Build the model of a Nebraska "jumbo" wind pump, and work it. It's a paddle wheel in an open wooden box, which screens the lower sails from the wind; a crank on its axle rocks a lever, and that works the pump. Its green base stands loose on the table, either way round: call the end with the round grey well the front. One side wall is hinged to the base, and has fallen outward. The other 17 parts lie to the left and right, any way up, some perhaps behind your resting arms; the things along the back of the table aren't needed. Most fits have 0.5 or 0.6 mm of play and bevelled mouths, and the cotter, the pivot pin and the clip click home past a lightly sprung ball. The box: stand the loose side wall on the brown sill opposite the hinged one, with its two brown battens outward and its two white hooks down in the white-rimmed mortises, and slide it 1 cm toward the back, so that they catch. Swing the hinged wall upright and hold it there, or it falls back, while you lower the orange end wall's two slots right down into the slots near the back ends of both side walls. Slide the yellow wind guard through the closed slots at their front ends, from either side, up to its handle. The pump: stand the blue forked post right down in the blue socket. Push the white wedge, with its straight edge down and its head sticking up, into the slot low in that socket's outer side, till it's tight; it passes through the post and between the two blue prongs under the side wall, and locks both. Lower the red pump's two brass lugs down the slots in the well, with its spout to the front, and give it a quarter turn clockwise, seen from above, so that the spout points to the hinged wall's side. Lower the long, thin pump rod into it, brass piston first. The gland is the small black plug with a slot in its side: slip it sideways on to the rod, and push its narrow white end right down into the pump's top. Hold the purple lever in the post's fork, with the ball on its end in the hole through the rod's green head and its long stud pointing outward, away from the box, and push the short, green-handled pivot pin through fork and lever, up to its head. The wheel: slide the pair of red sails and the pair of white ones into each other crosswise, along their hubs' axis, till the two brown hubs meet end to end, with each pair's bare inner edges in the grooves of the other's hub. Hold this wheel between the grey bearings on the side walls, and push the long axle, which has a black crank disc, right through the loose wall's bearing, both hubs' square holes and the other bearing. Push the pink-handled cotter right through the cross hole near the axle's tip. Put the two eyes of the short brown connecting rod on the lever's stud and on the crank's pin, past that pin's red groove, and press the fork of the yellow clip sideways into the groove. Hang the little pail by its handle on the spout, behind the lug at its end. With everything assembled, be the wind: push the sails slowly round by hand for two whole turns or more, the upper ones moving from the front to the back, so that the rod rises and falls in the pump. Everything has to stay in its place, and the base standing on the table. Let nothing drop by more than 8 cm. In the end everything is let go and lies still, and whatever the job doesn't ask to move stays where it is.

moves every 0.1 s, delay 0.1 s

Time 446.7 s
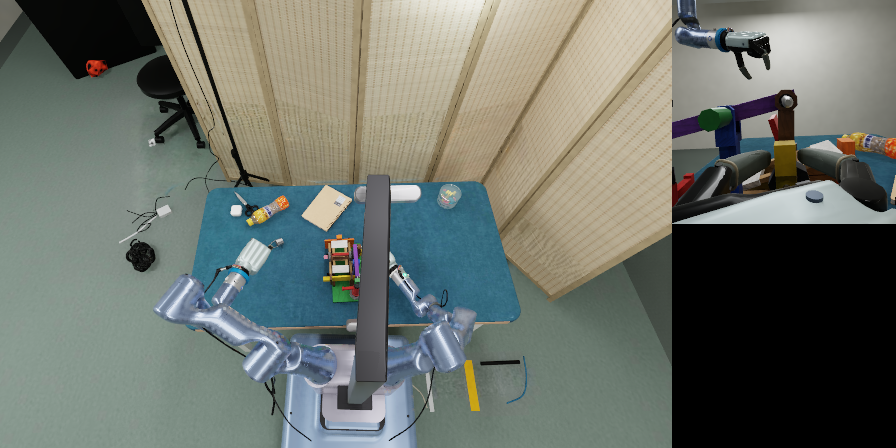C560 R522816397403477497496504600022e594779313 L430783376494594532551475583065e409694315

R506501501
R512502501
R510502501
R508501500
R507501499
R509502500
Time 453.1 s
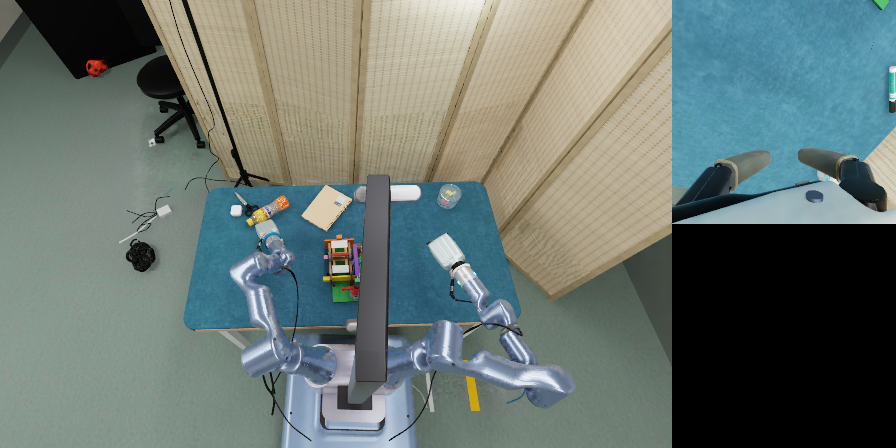C560 R585783380503595532445475580022e624736267 L430833424513599508450500587046e437736349

L501522497
L500518497
L499511499
L499509499
L499508500
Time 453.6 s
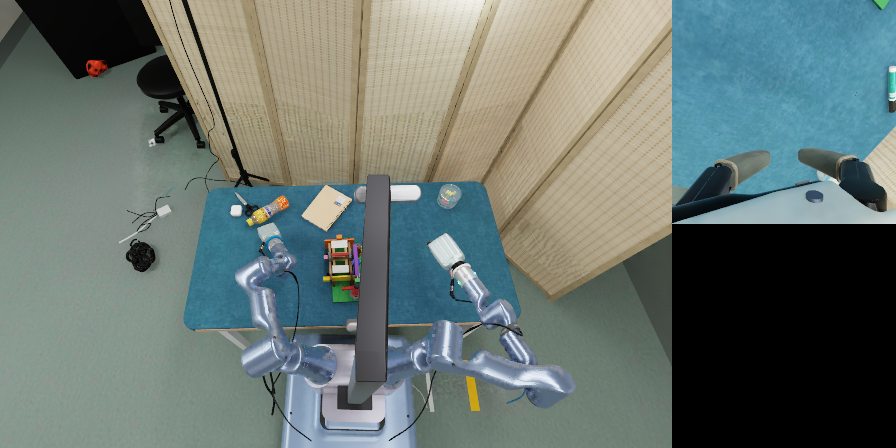C560 R585783380503595532445475580022e624736267 L431841424513599508450500587046e439743348

L499509499
L499509499
L499509499
L500509499
L499507499
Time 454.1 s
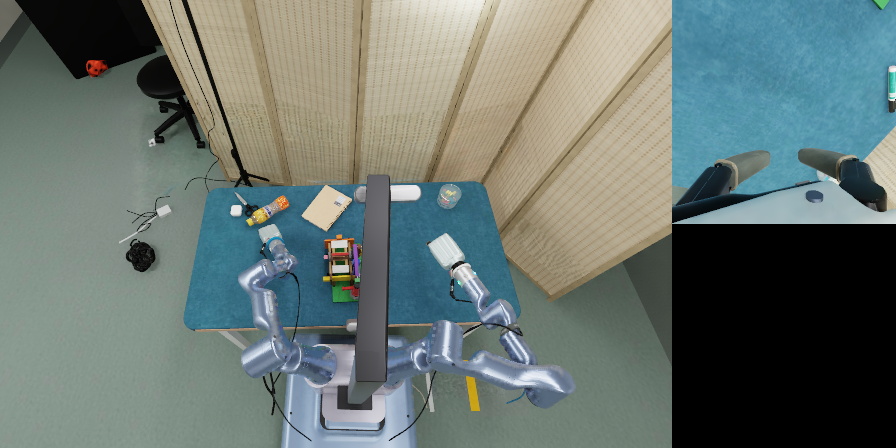C560 R585783380503595532445475580022e624736267 L432844425514599508450500587046e440747348

L499504499500500500460
L498502499500500500460
L498501499500500500476
L498501499500500501476
L498501499500500501476
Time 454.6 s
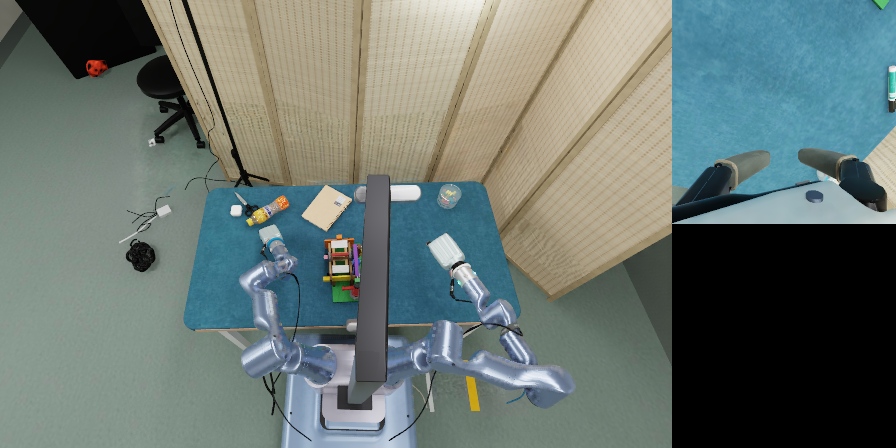C560 R585783380503595532445475580023e624736267 L432845425514599508450500587028e440748348

L498501499
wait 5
L500495499
L500488499
L500478501
L500469504
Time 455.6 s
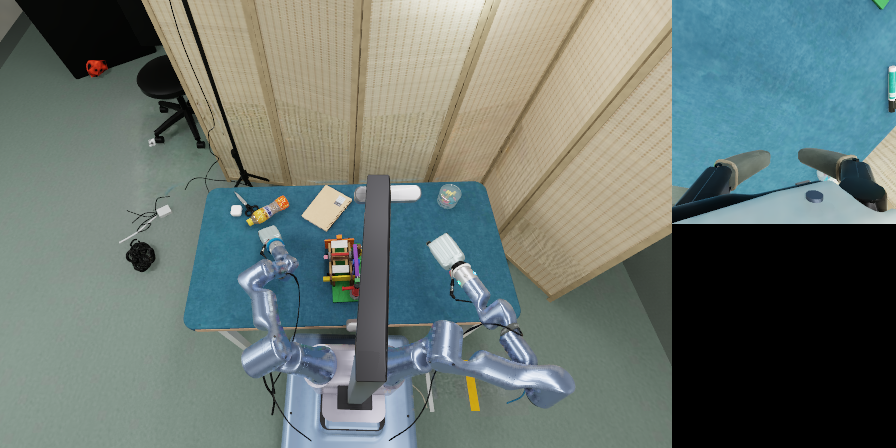C560 R585783380503595532445475580023e624736267 L432843423513599506451501587028e439745348

L500478504
L500489504
L501497502
L502498502
L502498502
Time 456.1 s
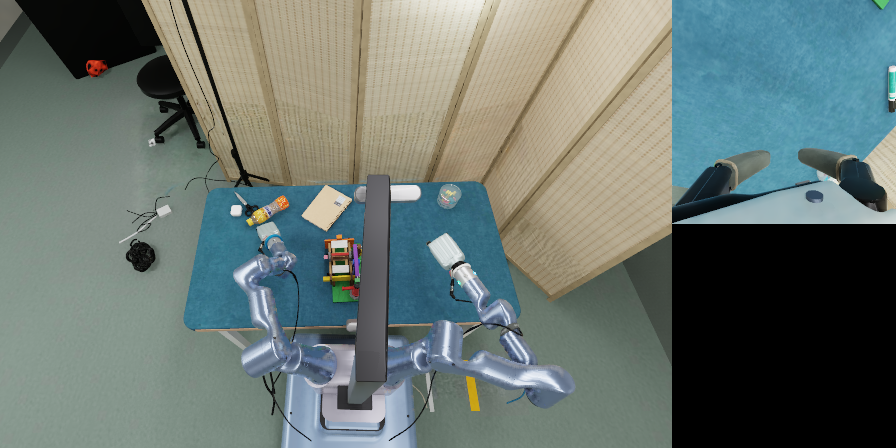C560 R585783380503595532445475580023e624736267 L431837424513599507450500587028e437739349

L502498502
L501497502
L501497502
L501498502
L502499501
L502499501
L501498502
L501498502
L500486500502503502490
L498474499504506504490
L495459500506510507490
L494451499507512509490
L496447500508513510490
L498447501509514510490
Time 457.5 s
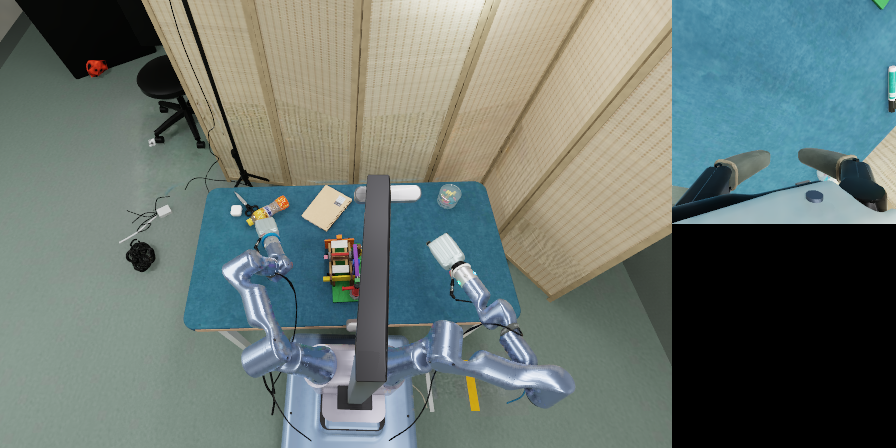C560 R585783380503595532445475580023e624736267 L431822422505599513464489593028e432728348

L501450502509515510490
L502453501509514510490
L504458501509514509490
L506461501508515509490
L507466500508515510490
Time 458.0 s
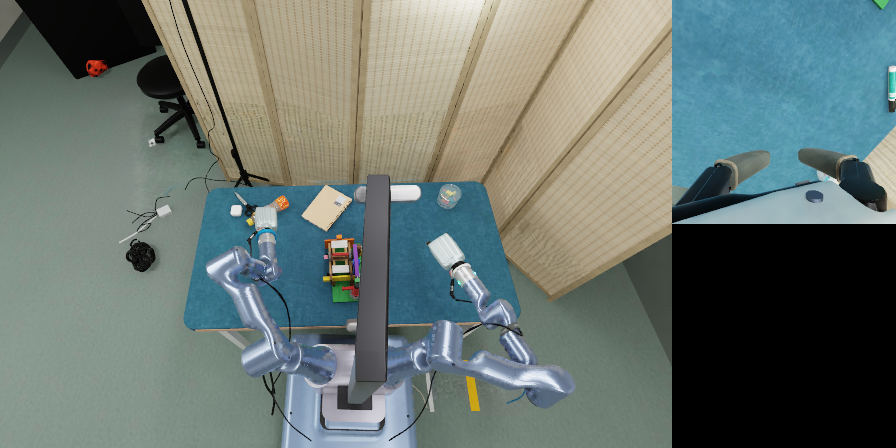C560 R585783380503595532445475580023e624736267 L433800422493596527493472596028e426716344

L507469499509514510490
L509475498508514509490
L510479497508514509490
L511483495508514509490
L512486494508515509490
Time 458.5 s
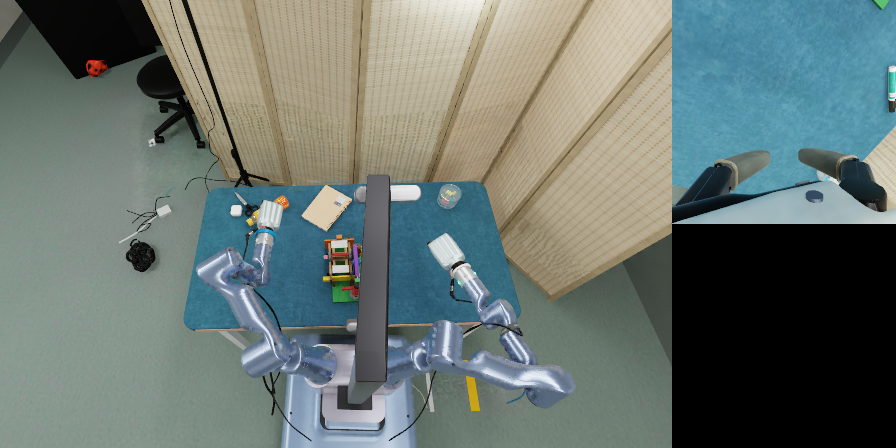C560 R585783380503595532445475580023e624736267 L438787422487589543523461589028e423711341

L513490492508515509490
L512493491509514509490
L514498488509514509490
L515503486508515509490
L516507483508515508490
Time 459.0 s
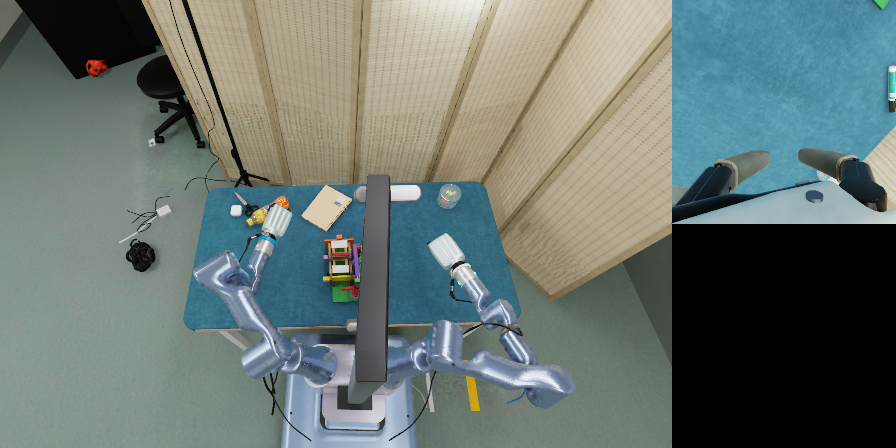C560 R585783380503595532445475580023e624736267 L445784417486580559552455573028e421715340

L515509481508515508490
L517513477508515508490
L516514476508515508490
L517517473507515507490
L516517471508514507490
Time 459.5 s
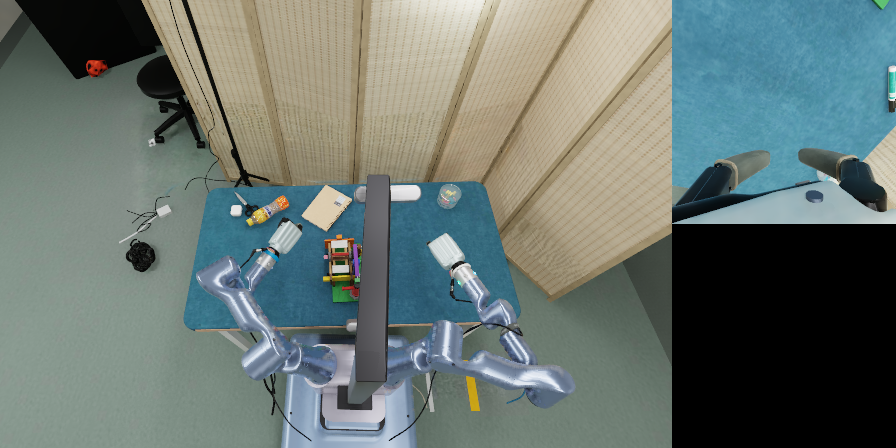C560 R585783380503595532445475580023e624736267 L454789407492568573575457549028e419725341

L511512480505509504490
L511512480504508504490
L513513476507511506490
L513514477504510504490
L512514478505509504490
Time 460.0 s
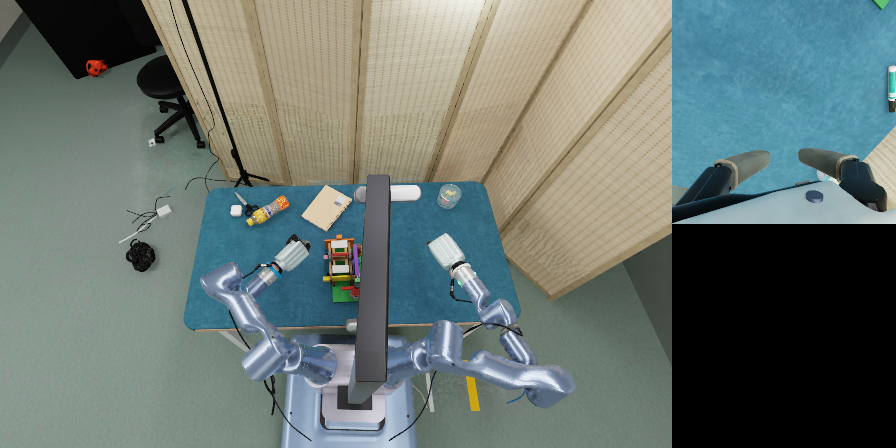C560 R585783380503595532445475580023e624736267 L461797394500559580588462528028e418735340

L514514475507510505490
L514516474505510504490
L515515475505509504490
L516515474506510505490
L516515474505510504490e499515495
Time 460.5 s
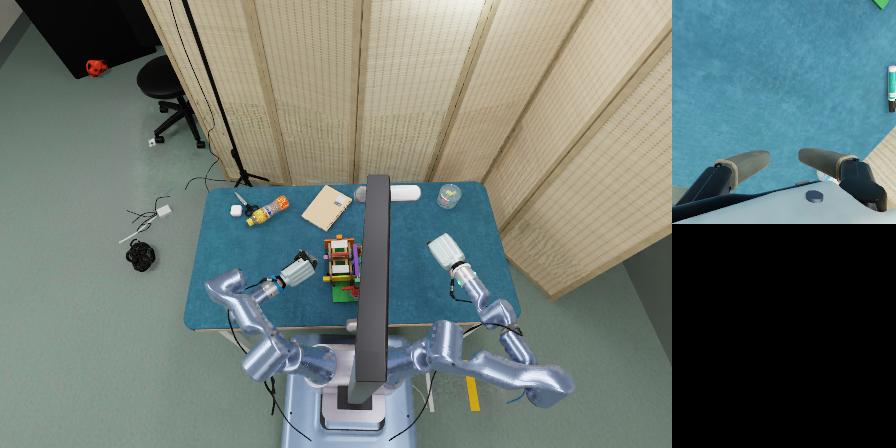C560 R585783380503595532445475580023e624736267 L467803384508551586594468511028e419743339

L516515476505510504490e499515495
L517517475506510505490
L517516477506509505490
L519518478505509505490
L521520478506510505490
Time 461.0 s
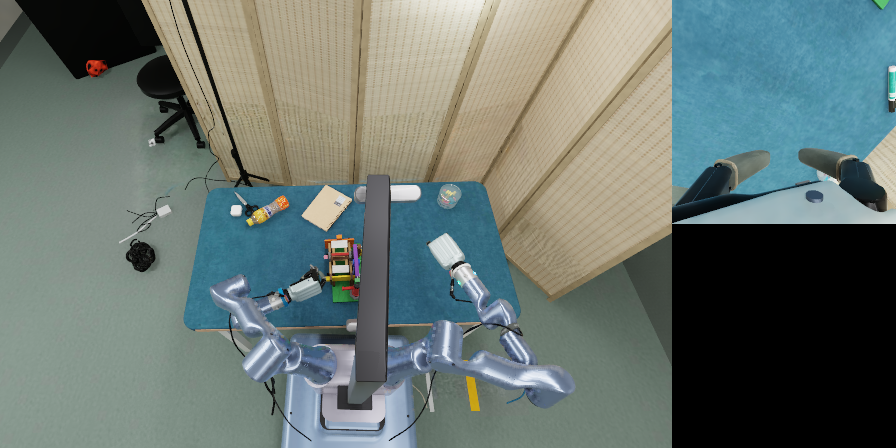C560 R585783380503595532445475580023e624736267 L477811371519541589597478490028e421751337

L520519480506510505490
L520520484506510505490
L522523486507510505490
L523523487506510505490
L521523491505509504490
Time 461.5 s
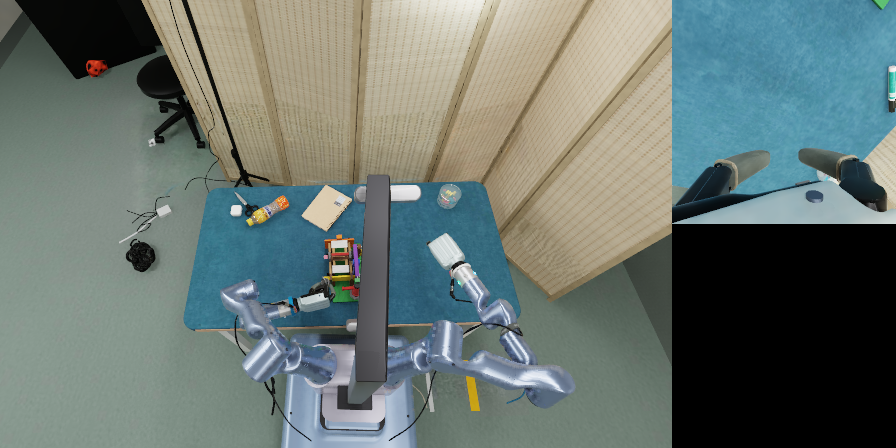C560 R585783380503595532445475580023e624736267 L486821364529534589596488473028e426758337

L518521496505507504490
L516519497505506503490
L513515497504505502490
L508510498502503502490
L505509498501502501490
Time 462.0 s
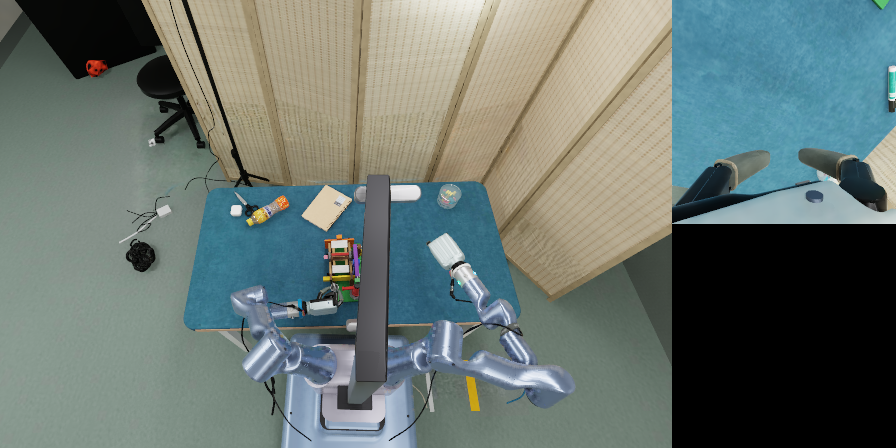C560 R585783380503595532445475580023e624736267 L494830363537529588593496463028e432766335

L505508500501502501490
L505507499502502501490
L505507499
L504507499501502501490
L504507500
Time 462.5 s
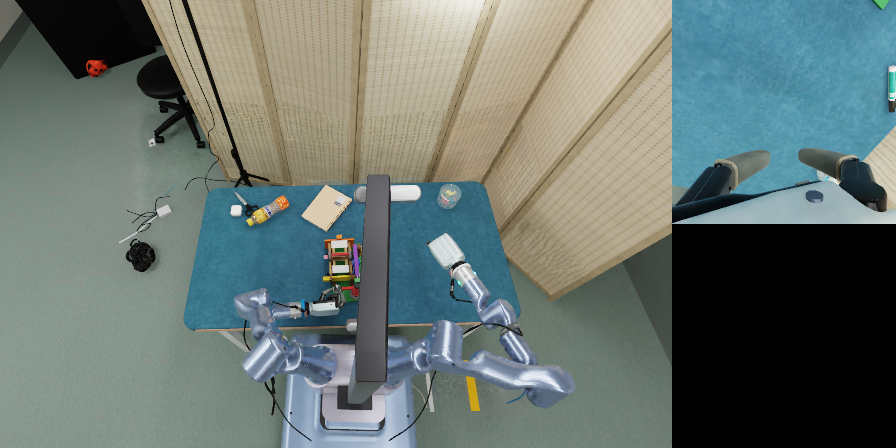C560 R585783380503595532445475580023e624736267 L496834363539528588591498459028e434769333

L504506500501501501490
L502504499
L501503499
hold
hold
